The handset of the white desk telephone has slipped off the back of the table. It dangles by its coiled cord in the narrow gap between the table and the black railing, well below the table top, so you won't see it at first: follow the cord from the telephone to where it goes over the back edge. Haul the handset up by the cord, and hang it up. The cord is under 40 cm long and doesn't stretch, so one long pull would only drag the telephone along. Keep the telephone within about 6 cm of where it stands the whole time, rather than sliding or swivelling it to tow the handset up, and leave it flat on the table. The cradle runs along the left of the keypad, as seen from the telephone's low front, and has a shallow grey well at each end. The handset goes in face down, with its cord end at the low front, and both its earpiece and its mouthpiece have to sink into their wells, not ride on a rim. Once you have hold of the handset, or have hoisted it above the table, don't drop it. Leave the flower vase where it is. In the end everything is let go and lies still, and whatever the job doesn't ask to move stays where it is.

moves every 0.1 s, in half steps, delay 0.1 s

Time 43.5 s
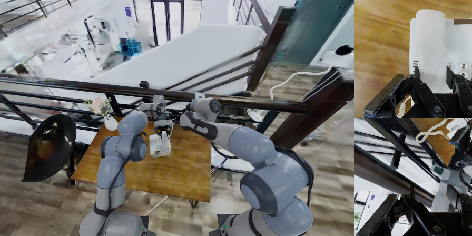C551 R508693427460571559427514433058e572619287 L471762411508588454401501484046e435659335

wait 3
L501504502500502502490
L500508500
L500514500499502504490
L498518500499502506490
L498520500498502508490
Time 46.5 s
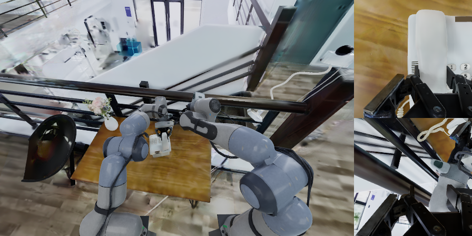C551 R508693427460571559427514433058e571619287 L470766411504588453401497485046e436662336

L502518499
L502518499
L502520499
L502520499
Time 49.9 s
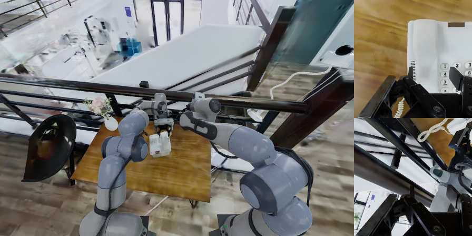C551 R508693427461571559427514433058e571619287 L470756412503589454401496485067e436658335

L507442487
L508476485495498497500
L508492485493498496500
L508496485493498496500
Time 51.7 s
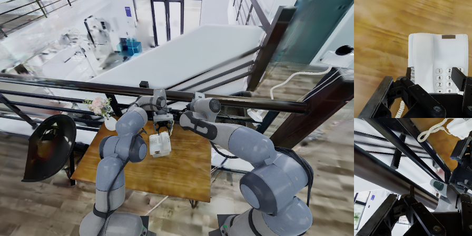C551 R508693427461571559427514433058e571619287 L470746410504588452401497485071e436655333

hold
hold
hold
hold
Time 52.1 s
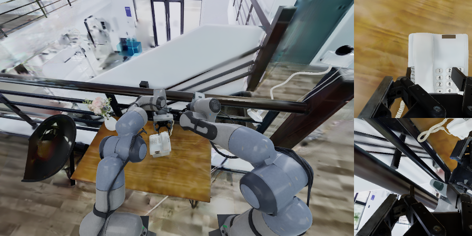C551 R508693427461571559427514433058e571619287 L470746410504588452401497485071e436655333

hold
hold
hold
hold
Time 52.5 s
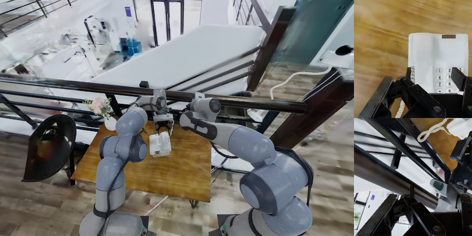C551 R508693427461571559427514433058e571619287 L470746410504588452401497485071e436655333

hold
hold
hold
hold
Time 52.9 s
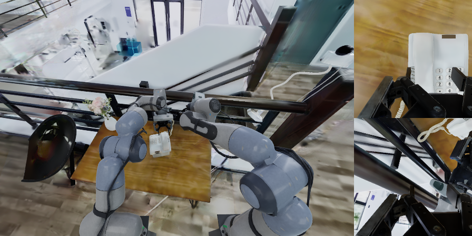C551 R508693427461571559427514433058e571619287 L470746410504588452401497485071e436655333

done
